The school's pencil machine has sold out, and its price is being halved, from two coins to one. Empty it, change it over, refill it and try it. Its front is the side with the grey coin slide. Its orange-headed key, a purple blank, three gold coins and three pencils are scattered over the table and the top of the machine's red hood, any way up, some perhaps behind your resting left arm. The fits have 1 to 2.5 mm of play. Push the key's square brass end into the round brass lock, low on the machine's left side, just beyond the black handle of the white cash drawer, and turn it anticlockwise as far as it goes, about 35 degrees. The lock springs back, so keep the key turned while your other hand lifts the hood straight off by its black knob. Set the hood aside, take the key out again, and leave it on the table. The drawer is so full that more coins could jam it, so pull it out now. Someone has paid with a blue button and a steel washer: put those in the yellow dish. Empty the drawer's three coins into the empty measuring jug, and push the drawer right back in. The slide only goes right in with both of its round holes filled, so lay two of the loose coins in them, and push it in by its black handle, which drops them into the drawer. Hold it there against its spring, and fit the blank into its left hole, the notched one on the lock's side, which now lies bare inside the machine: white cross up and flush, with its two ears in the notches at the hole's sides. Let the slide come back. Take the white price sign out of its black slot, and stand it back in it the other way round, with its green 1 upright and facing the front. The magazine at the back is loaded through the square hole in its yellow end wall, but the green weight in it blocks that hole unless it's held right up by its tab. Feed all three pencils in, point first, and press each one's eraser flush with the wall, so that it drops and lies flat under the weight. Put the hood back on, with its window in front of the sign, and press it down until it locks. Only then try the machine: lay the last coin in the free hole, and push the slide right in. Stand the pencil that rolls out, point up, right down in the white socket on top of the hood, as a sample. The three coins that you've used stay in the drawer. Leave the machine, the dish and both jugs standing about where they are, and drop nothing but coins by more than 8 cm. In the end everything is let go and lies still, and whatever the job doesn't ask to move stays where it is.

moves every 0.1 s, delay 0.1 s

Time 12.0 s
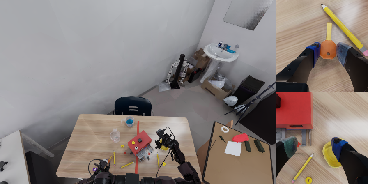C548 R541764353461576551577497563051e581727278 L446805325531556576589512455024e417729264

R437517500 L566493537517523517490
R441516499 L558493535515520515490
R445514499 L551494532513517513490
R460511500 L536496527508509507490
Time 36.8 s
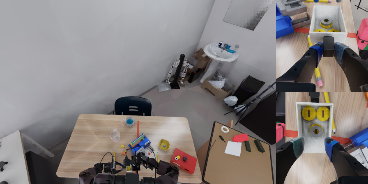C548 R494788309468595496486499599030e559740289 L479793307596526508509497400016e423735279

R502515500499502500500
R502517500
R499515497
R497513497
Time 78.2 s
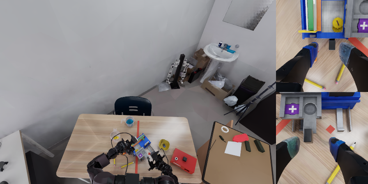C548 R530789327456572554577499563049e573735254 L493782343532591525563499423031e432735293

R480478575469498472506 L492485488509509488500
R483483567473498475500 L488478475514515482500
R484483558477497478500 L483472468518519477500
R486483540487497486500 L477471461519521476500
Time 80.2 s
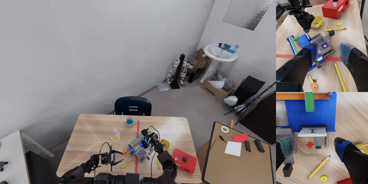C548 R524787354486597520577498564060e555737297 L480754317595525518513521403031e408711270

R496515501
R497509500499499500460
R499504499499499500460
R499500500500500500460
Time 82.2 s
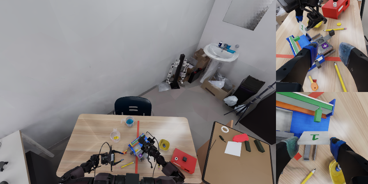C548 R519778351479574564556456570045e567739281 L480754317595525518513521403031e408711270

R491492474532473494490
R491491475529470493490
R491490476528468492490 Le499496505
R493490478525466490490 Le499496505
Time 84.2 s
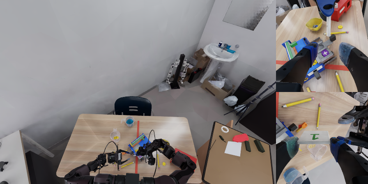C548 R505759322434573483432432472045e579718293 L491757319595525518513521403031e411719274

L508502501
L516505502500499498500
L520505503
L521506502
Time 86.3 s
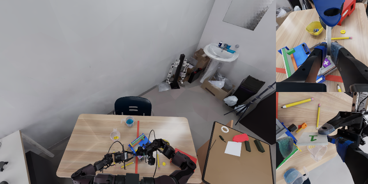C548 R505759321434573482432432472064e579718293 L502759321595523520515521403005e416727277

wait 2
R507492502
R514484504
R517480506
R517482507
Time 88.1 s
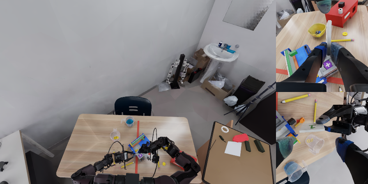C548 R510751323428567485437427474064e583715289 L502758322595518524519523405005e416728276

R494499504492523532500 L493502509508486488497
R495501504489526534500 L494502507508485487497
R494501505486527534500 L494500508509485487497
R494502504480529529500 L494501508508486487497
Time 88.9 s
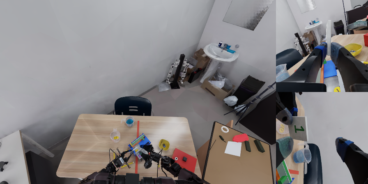C548 R505748329411503546514406532064e585722272 L496756330578474557563531428005e426739269

R489499500461522509500 L494498510509485486497
R488497500460518504500 L495499509508486488497
R488495500460514501500 L496500508507488489497
R489492502460511497500 L498500505504493494497
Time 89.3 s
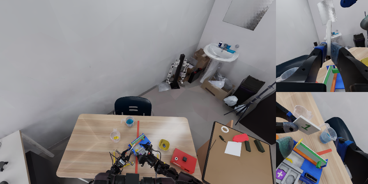C548 R503750330430529565539439569064e584724271 L493755333560455566580526445005e435745268

R489490503460508495500 L500500503501497498497
R488487504463505495500
R489487506466503495500
R492491507476503496500
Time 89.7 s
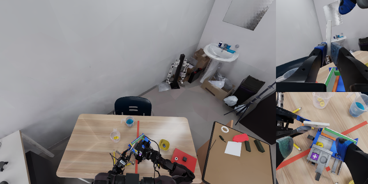C548 R500748330440568543546485588064e576730284 L493755334556452567582524448005e439747269

R494492507484503497500e479500527
R496497502492501498500
R497498503
hold
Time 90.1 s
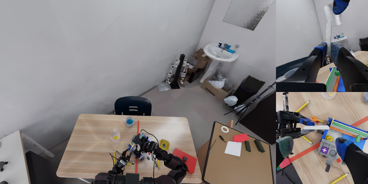C548 R498746332444577530548501587064e569730294 L493755334556452568583524449005e439747269

hold
hold
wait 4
R497507501
R493513504499499499500
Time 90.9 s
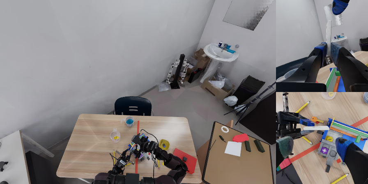C548 R498746332444577531549501587064e569730294 L493755334556452568583524449005e439747269

R490517503
R489516503
R490514502
R490513502
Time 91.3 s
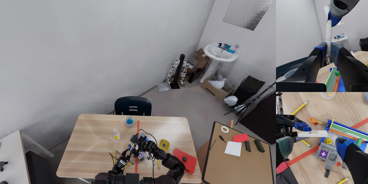C548 R495751334445578530549501587064e566732295 L493755334556451568583524449005e439747269

R494508500499499501460
R497504499499499501460
R499501499500500500460
R500501500500500500460
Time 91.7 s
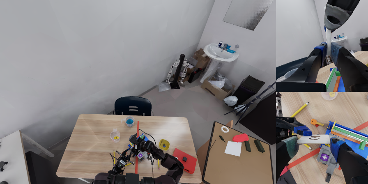C548 R493754335444578529548502588046e565733295 L493755334555451568583524449005e439747269

R500501500500500500460
R500501500500500500460
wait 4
L500500499500500500520
L500500499500500500520
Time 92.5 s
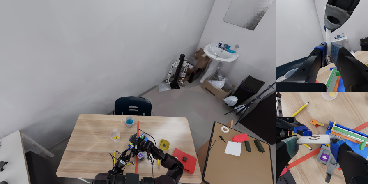C548 R493754335444578529548502588046e565733295 L493755334555452568583524449006e439747269

L500500500500500500515
hold
hold
hold
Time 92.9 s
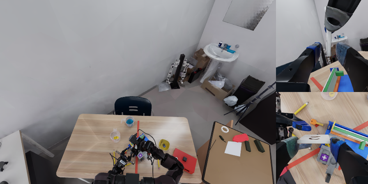C548 R493754335444578529549502587046e565733295 L493755334555451568583524449023e439747268

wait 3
L493507491
L486514482499500500500
L487522475488500497500
L490525472478500494500
R511509507497503498490 L498523471469501490506
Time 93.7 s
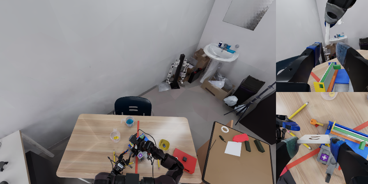C548 R493754335444578529549502587045e565733295 L489759328553454571584517448023e437745264

R522517514494507496490 L501523471463502488506
R537529525491512493490 L504520470462504486500
R547536532489515492490 L504521469462505486500
R551541535487517492490 L504518472466506487500
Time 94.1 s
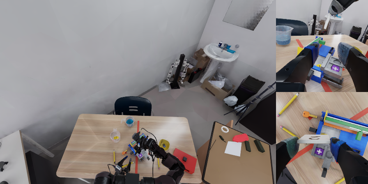C548 R502762341452583527557507582045e566732295 L488767320550485585582477448028e431740253

R550541534487517492490 L504516475470506488500
R542537529490514493490 L502512482479505491500
R534533525492511494490 L502508486485504494500
R518529513495506497490 L501505492492502497500
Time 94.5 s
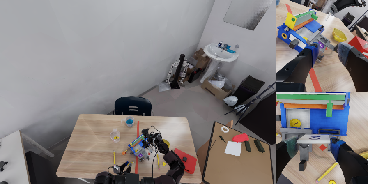C548 R520778352466592521574512566045e566731296 L489772314555508583573448456028e426735250

R507528504498502498490 L501501495497502499500
R499517499 L501501497
R499508497 L501501498
L501501498
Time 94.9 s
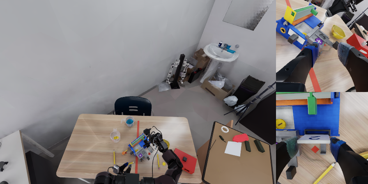C548 R524786355469593519576512563045e563732297 L489773313556510582572445458028e425733249

L501501498
L501501498
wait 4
R499503499499500501490
R498506499
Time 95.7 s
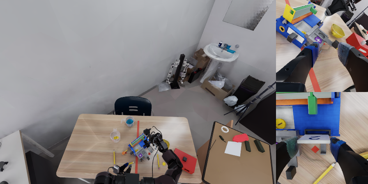C548 R524786355469593519576513564045e563732297 L489773312557511582572445457028e425733249

R498507499499500502490
R499505498
R500506498
R500506500
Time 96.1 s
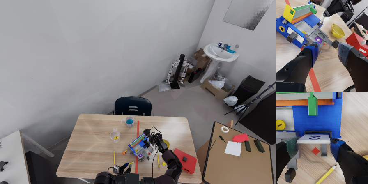C548 R523788355467592519576514564045e562732298 L489773312557511582572445457028e425733249

R499505501
R500503502
R501503501502500499490
R502503500503500498490
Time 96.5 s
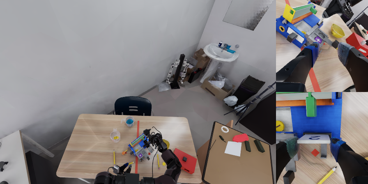C548 R523790355467592519576514564045e562733298 L489773312557511582572445457028e425733249

R501503498506500498490
R501503498509501498490
R500504497509500497490
R499504497507500496490
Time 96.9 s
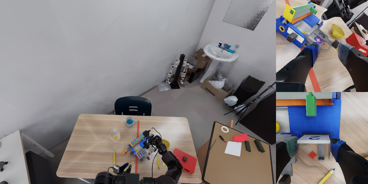C548 R523791355470591527576506565045e563734295 L489773312557511582572445457028e425733249

R500502498504500498490
hold
hold
hold
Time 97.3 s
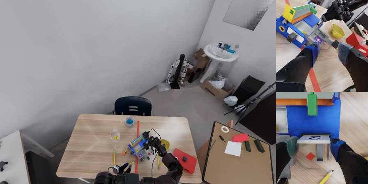C548 R523792354472591532576500565045e564735293 L489773312557511582572445457028e425733249

hold
R500501499500500500516
R500501499500500500516
R500501499500500500514
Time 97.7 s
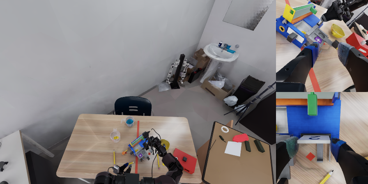C548 R523792354472591532576500566052e564735293 L489773312557511582572445457028e425733249

hold
hold
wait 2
R501485500500501500500
R502471500
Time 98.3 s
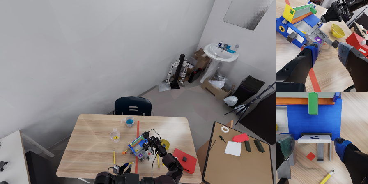C548 R523792354472591531576500565060e565735293 L489773312557511582572445457028e425733249

R516484484497513499500
R533504468494524497500
R543524450489528496468
R544527448489529496468
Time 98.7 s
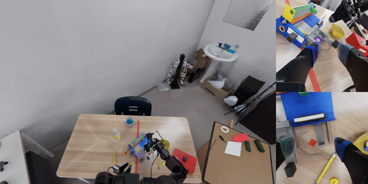C548 R531788346482593532588501547054e570734287 L489773312557511582572445457028e425733249

R542524452491528496481
R540523454491527496500
R526523469494517498500
R512523484497508499500
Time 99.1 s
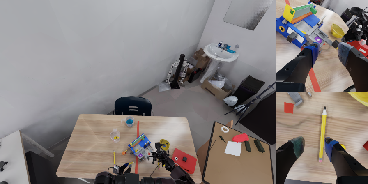C548 R546798328498597524599500511029e576734274 L489773312557511582572445457028e425733249

R504514495499504500500
R499505498
hold
hold
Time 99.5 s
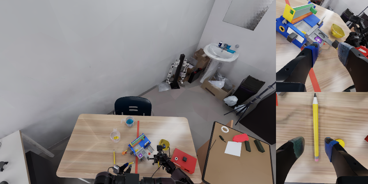C548 R548802325500598522600499506029e576734272 L489773312557511582572445457028e425733249

hold
hold
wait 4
R501510502
R501520503
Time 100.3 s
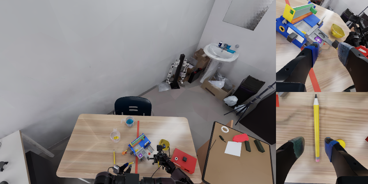C548 R548803325500597522600499505029e575735272 L489773312557511582572445457028e425733249

R500522502
R498519500
R498511501500498500471
R499504500500498500471
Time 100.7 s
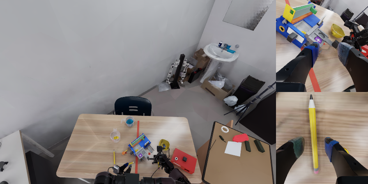C548 R548810326499598522600500504023e572737272 L489773312557511582572445457028e425733249

R500500501500498499485
R501500500500498499493
R501500500500499499493
R500500500500499500493
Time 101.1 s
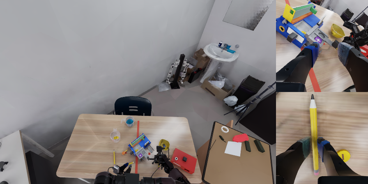C548 R548811326499597522600500505008e572738273 L489773312557511582572445457028e425733249

hold
hold
hold
hold
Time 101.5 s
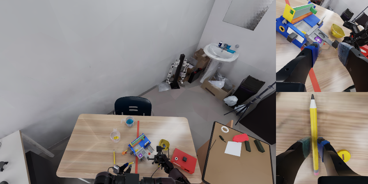C548 R548811326499597522600500505008e572737272 L489773312557511582572445457028e425733249

R498486500501500501493
R496473500501501502493
R481456505507503510493
R468446509512504517493
R459441509514504521493
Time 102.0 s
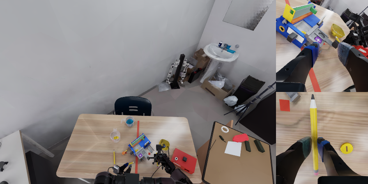C548 R542799327491596527600509504008e575735270 L489773312557511582572445457028e425733249

R458441509515504521493
R452448510515504521493e488512483 L505501509
R446454511515505522493e476522484 L511502518500499500500
R438472511514505523493 L513500524
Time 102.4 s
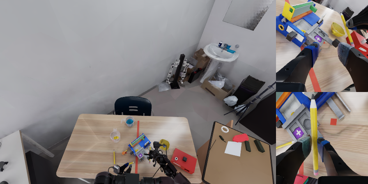C548 R525778331467582547594535504008e574736265 L490774313557512581571444458028e425734250

R438486512513504521493 L513500524
R450497507509502516493 L507499516
R463500503505501511493 L502498508
R483501501502501505493 L500499503
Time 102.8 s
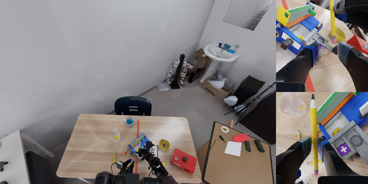C548 R504772336452562562583556508008e562745262 L494774319557511581571444458028e429738252

R493500500e490504495 L500500502
Re494502496 L500500502
L500500502
R502500501
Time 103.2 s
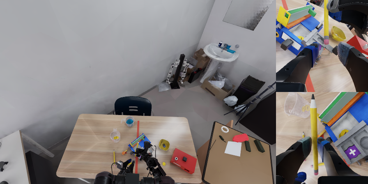C548 R501772336450560563581558509008e558746261 L494774320557511582571444458028e429738252

hold
hold
hold
hold
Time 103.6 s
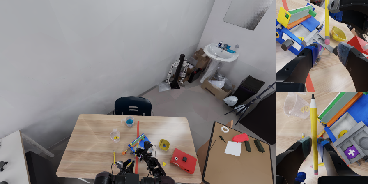C548 R501772337451560563581558508008e558746261 L494774320556511582572444458028e429739253

hold
L504501506
L508502513
L511501516
L511500516
L510500514
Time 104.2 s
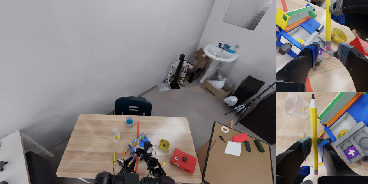C548 R501772337451560563581558508008e558746261 L497775324556511582572445458028e432741254

L508500513
L505500508500500500473
L502500503500500500473
L501500500500500500485
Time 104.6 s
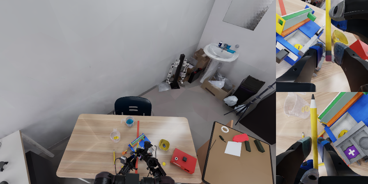C548 R501772337451560563581558508008e558746261 L500775328556511582572445458012e434743257

L501501500500500500493
L501501500500500500493
L500500500500500500493
hold
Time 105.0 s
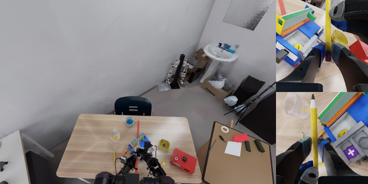C548 R501772337451560563581558508008e558746261 L500775328556511582572444458008e434743257

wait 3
R500500500500500500523
R500500500500500500523
R500500500500500500518
hold
hold
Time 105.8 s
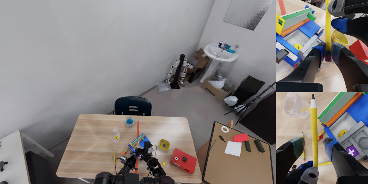C548 R501772337451560563581558508030e559746261 L500775328556511582572444458008e434743257

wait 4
R507492492
R515483484
R522493500503492490500 L488503500501505506493
R525508519507483480500 L476507500501510512493
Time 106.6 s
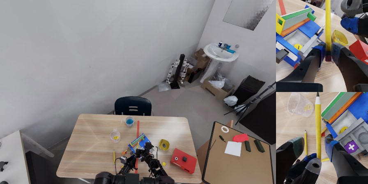C548 R504769333449560562581558511030e561745260 L500775328557512581572445458008e433742257

R525521541511476472500 L456513501502518522493
R523529550510472469500 L442515504503522529493
R522529551509474471500 L431518506503522535493
R521525549510477473500 L431518504502522536493
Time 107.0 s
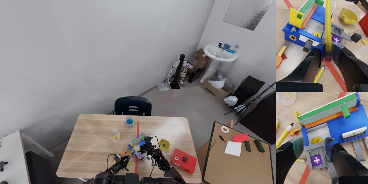C548 R512777347453571552586524545030e566741275 L485781327569530566572467439008e421733262

R514519536507483480500 L441516506500517533493
R508512525504489487500 L452512509500512529493
R504505513502495494500 L483505513501507515493
R502502505 L507499517501503504493
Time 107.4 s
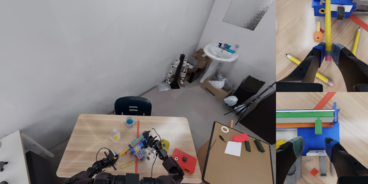C548 R518785359460578548577500564030e564738288 L466789329564558551565496424008e413723268

L513498511
L508497505
L502500500
hold
